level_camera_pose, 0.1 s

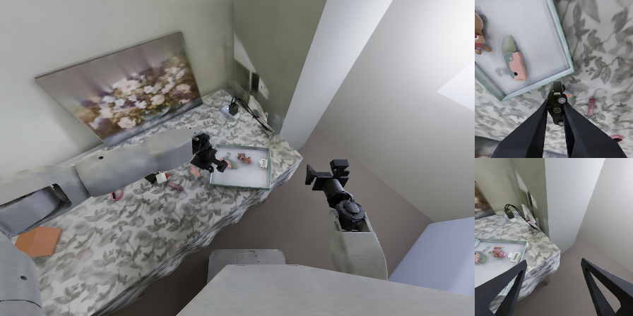R 318 576 289, 2 37 93, 100 -1 -1, 89. L -140 685 349, -1 100 1, -49 0 -87, 23. Base. Head 0 60. Camera 795, 0 87 50, 100 0 0
R579644322502537593600499499089 L465671337499600501451500413023 B500500500 E500500

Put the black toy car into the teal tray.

L479673337501600501451502413000
